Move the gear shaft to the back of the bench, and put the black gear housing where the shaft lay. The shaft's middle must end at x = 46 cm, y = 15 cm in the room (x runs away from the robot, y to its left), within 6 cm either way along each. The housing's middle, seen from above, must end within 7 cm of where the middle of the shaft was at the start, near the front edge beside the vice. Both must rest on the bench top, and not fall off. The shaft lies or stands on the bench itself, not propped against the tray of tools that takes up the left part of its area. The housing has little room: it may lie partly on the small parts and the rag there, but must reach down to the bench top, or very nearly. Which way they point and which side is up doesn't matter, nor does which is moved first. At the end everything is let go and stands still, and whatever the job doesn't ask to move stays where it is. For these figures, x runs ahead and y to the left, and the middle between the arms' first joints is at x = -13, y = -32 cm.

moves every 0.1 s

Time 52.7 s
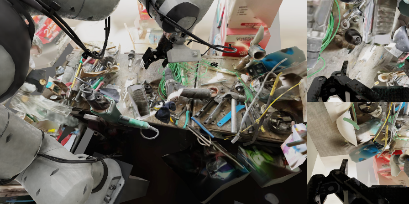C560 R609581291515587546406499533087e544540155 L481631361447585498424452457088e443519284

L500498499
hold
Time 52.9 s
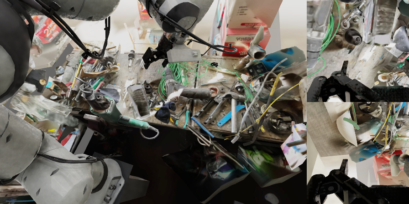C560 R609581291515587546406499533087e544540155 L481631361447585498424452457088e443519284

hold
hold
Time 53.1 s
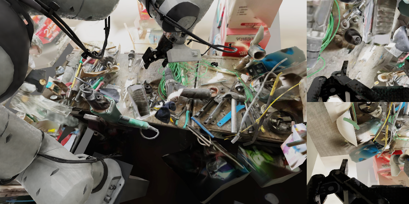C560 R609581291515587546406499533087e544540155 L481630361447585498424452457088e443519284

hold
hold
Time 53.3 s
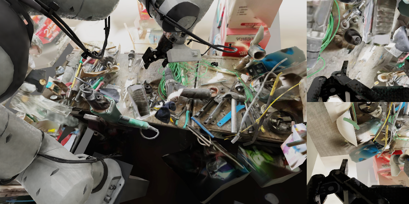C560 R609581291515587546406499533087e544540155 L481630361447585498424452457088e443519284

hold
hold
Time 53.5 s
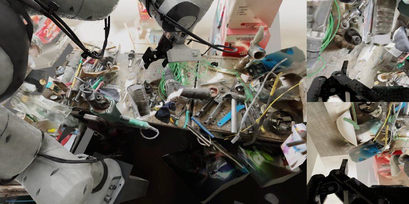C560 R609581291515587546406499533087e544540155 L481630361447585498424452457088e443519284

hold
hold
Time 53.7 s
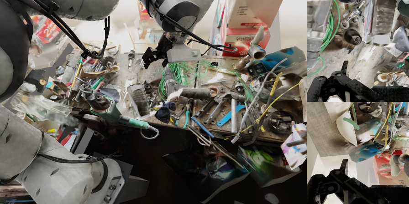C560 R609581291515587546406499533087e544540155 L481630361447585498424452457088e443519284

hold
hold
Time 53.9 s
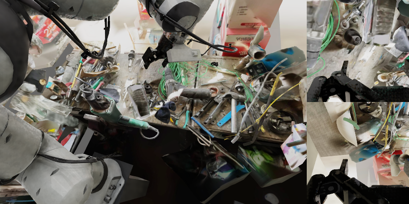C560 R609581291515587546406499533087e544540155 L481630361447585498424452457088e443519284

hold
hold
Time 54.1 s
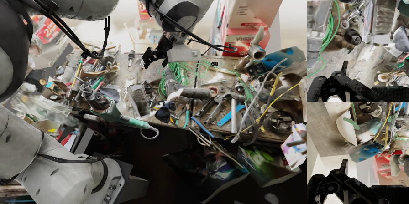C560 R609581291515587546406499533087e544540155 L481630361447585498424452457088e443519284

done
